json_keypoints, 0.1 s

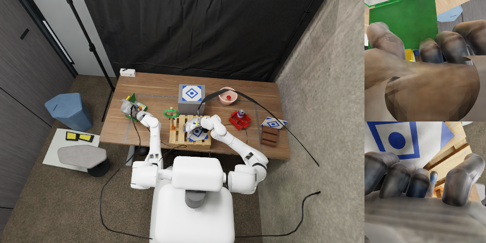R 395 31 133, -46 16 -87, -88 -21 42, 61, tips -53 -134 220, -57 -214 221, -19 -163 136, 2 -167 131, 22 -172 125. L 620 485 141, 50 21 -84, 7 96 29, 56, tips -47 131 216, -49 207 218, -11 152 137, 10 155 132, 31 158 127. Camera -179 42 1379, 48 2 -88, 6 -100 1
{"right": {"points": [450.6, 11.7, 237.8, 431.0, 39.8, 115.9, 360.0, 22.9, 150.1], "thumb": [-53.1, -134.5, 219.8], "index": [-57.1, -213.9, 220.8], "middle": [-18.6, -163.1, 136.4], "ring": [1.5, -167.3, 131.0], "little": [22.0, -171.7, 125.4]}, "left": {"points": [559.7, 459.1, 241.5, 622.7, 521.0, 151.7, 617.1, 448.1, 129.9], "thumb": [-47.0, 131.0, 216.3], "index": [-49.2, 207.0, 218.5], "middle": [-10.7, 152.2, 136.6], "ring": [9.7, 155.1, 131.7], "little": [30.6, 158.2, 126.7]}}

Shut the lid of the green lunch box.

{"right": {"points": [450.3, 11.9, 237.9, 431.4, 39.9, 115.7, 359.2, 22.9, 150.4], "thumb": [-53.0, -134.8, 219.9], "index": [-56.9, -213.5, 220.8]}, "left": {"points": [555.8, 438.0, 237.2, 622.9, 506.7, 155.3, 609.2, 436.7, 122.9], "thumb": [-46.9, 131.3, 216.3], "index": [-49.0, 206.6, 218.5]}}
